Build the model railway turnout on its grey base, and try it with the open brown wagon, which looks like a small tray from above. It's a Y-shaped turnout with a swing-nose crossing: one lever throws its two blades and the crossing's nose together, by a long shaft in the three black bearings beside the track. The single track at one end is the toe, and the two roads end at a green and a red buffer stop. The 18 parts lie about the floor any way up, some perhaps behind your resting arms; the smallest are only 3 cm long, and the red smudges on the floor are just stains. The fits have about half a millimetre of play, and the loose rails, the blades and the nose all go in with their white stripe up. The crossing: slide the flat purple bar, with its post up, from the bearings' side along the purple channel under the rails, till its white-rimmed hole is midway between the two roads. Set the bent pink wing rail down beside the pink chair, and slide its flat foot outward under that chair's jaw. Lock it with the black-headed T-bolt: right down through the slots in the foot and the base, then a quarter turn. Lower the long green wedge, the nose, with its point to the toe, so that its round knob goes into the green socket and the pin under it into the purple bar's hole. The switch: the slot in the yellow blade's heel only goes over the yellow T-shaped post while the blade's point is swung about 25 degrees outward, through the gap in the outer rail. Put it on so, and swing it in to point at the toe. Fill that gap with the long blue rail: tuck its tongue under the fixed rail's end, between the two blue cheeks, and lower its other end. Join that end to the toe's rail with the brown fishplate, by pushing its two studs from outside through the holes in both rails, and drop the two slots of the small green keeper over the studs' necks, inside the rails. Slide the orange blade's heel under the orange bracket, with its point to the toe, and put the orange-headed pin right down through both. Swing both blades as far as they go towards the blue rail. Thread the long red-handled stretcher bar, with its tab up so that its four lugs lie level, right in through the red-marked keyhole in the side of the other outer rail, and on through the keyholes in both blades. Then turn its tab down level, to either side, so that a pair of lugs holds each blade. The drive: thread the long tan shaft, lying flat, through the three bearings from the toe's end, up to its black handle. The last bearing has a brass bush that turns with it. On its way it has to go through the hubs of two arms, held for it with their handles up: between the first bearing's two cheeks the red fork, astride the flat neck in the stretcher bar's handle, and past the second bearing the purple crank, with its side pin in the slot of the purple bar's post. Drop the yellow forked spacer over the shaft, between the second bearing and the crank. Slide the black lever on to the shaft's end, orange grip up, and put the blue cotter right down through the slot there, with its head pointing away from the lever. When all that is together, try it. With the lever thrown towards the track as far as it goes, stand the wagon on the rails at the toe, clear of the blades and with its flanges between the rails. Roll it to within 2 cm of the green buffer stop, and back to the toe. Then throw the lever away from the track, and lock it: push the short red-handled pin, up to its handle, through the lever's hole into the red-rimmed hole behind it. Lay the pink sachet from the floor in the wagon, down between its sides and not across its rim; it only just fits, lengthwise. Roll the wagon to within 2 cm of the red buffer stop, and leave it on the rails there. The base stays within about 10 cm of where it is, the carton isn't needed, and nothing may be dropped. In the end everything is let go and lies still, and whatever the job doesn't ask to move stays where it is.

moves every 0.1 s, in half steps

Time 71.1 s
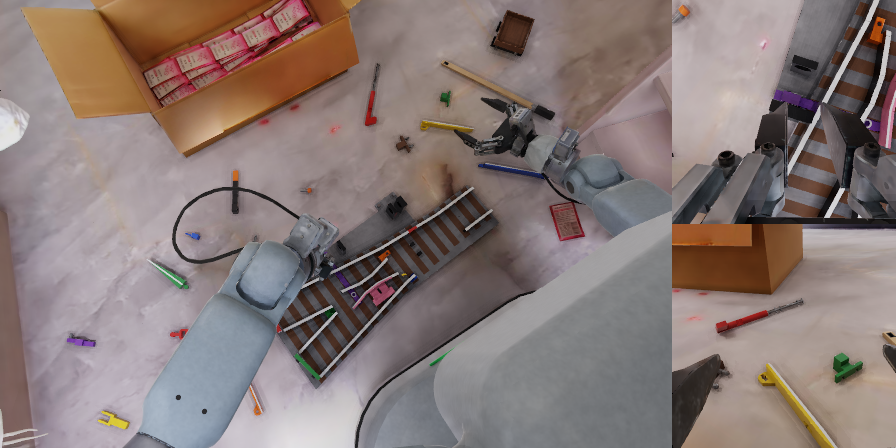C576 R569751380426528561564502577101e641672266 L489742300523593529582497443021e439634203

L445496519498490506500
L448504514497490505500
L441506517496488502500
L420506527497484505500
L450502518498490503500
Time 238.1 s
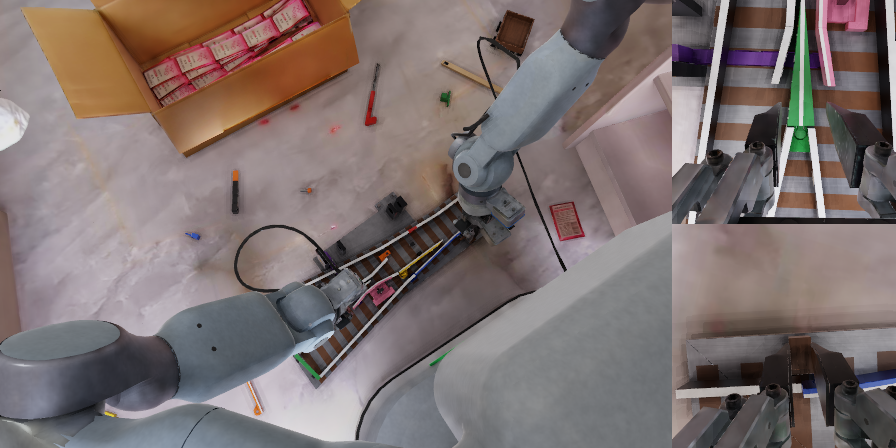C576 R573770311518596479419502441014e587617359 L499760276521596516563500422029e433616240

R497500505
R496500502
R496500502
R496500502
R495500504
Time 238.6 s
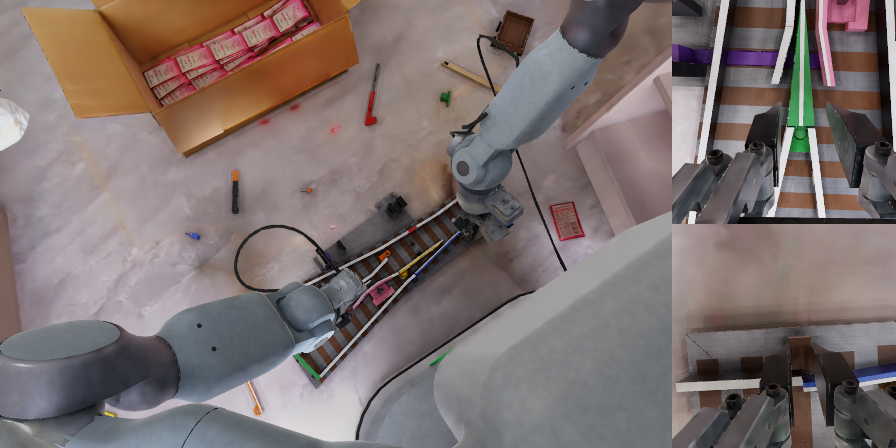C576 R573770312518596478419502441014e587616359 L499760276521596516563500422029e433616240

R495500504
R495500504
R495500504
R495500504
R495500504
R496500502
R498500503
R498500503
R496500502
R496500502
R498500503
R498500503
R496500502
R498500503
R499500502
R499500502500500500514
R499500502500500500512
R499500502500500500510
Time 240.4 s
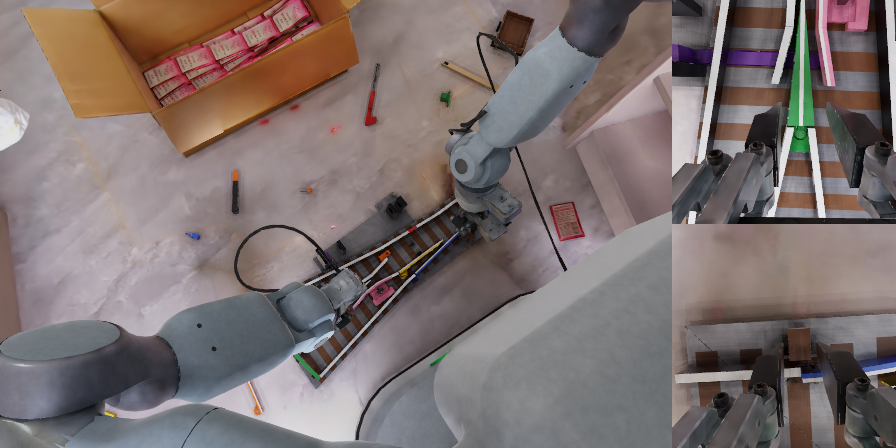C576 R572770313517596479419502441023e587616359 L499760276521596516563500422029e433616240

R504500493
R504500493
R504500493
R504502493
R502482497
R500462500
R501450503
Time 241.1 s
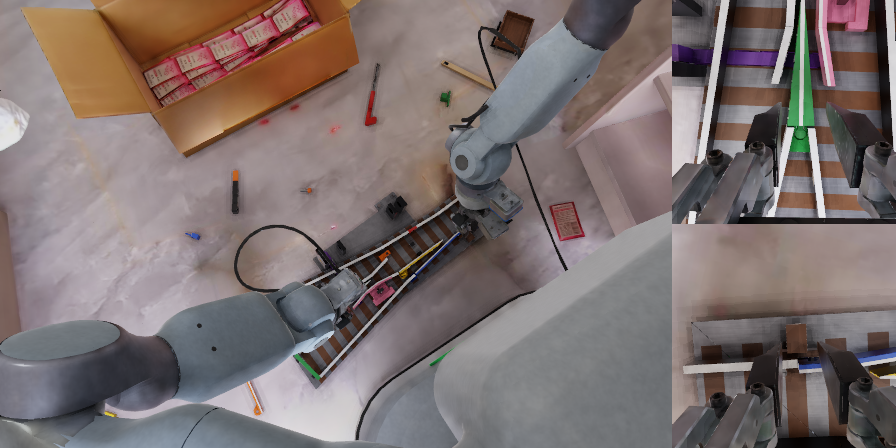C576 R571765313517596479419502441025e587613360 L499760276521596516563500422029e433616240

R502448501
R504468498
R506488494
R507498493
R509498494
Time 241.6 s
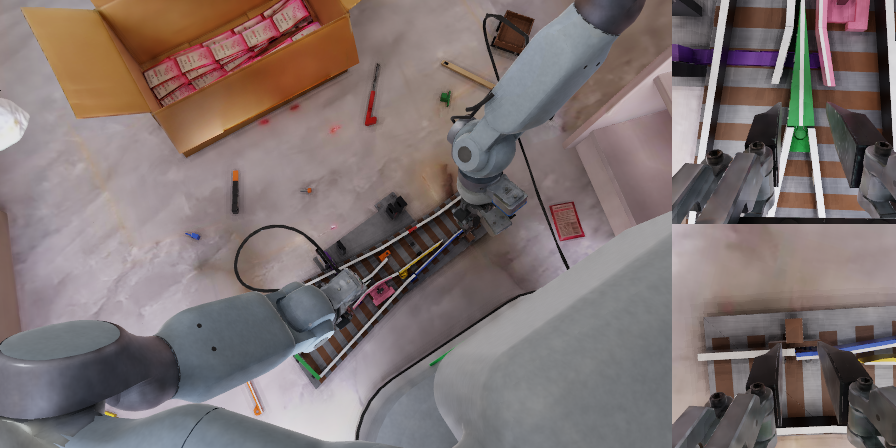C576 R571760314517596479419501441025e589608361 L499760276521596516563500422029e433616240

R508500495
R508500495
R508500495
R508500495
R508500495
R508500495
R505500496
R504500498
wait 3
R498500529503492502500
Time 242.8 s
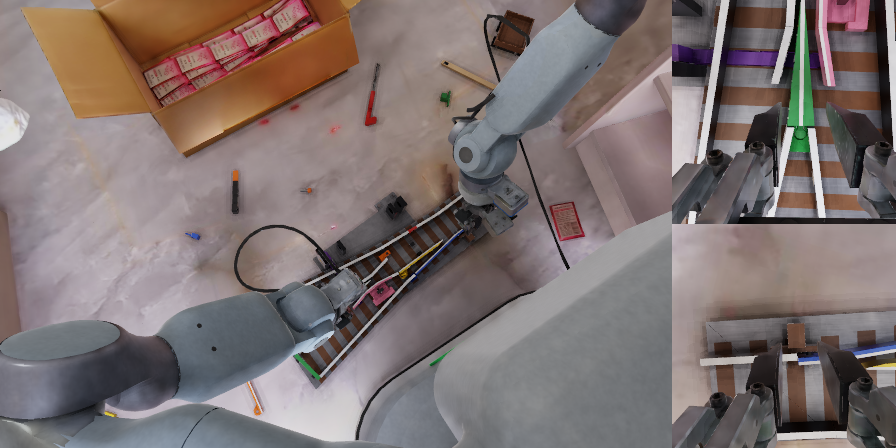C576 R572760314518596479420501440025e589608361 L499760276521596516563500422029e433616240

R495500559504486505500
R489500579505484508500
R490502584506484506500
R490502584506484506500
R489502583506484506500
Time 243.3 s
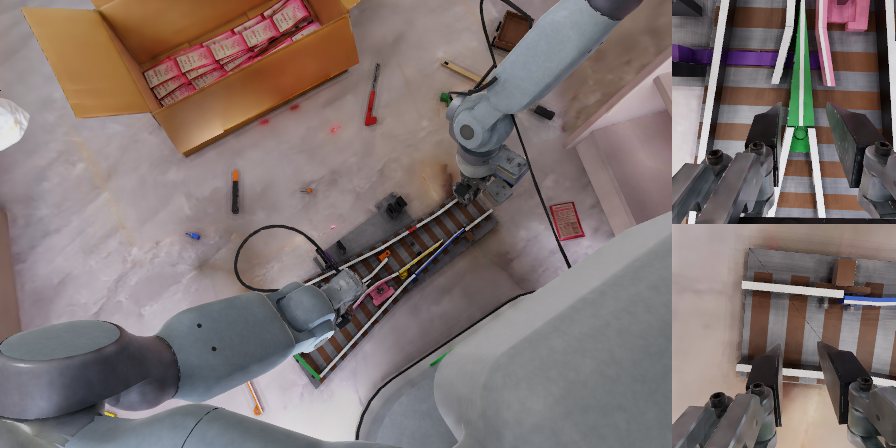C576 R570760330516597484430499428025e589604362 L499760276521596516563500422029e433616240

R490500582506486506500
R490500582506484506500
R490500582506484506500e484484499
R490500582506484506500e482484498
R490500584506484506500
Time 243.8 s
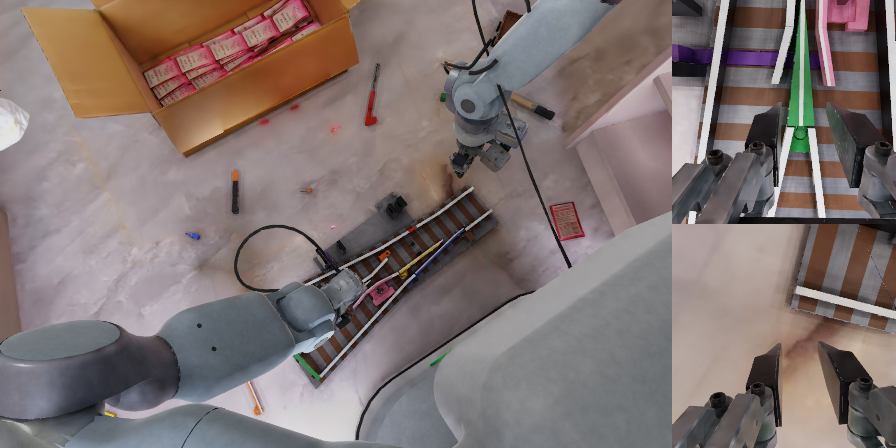C576 R569761349513599489442498418025e587600362 L499760276521596516563500422029e433616240

R492500583506484506500
R489500583506484506500
R490500582506484506500
R489500583506484506500
R490500582506484506500
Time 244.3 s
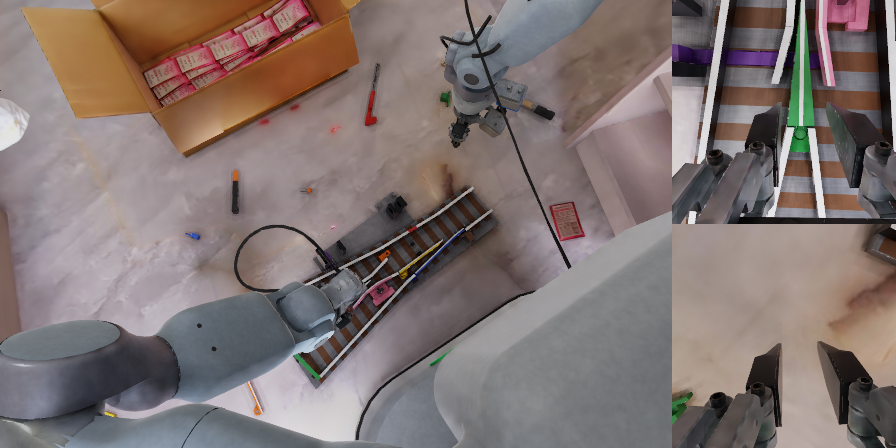C576 R567761368509599494455498411025e586600361 L499760276521596516563500422029e433616240

R490500582506484506500
R489500579506484506500e483506496
R488500581506482506500e482508495
R490500582506482506500
R493500577506484506500
